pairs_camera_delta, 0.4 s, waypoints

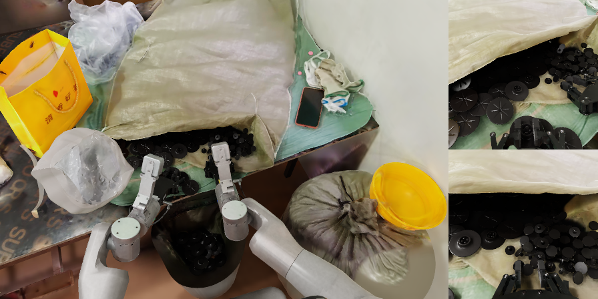R -24 29 967, -20 -57 80, 97 -20 11, 24. L -152 68 906, 25 -51 82, 96 27 -12, 17. Camera 876, 0 -50 -87

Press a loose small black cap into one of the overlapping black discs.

R: position x=-2 y=-1 z=-1 rotation rx=+0.0 ry=+0.0 rz=-0.1 grip=-16 | L: position x=-40 y=+23 z=-6 rotation rx=+1.9 ry=-1.4 rz=-5.6 grip=-17
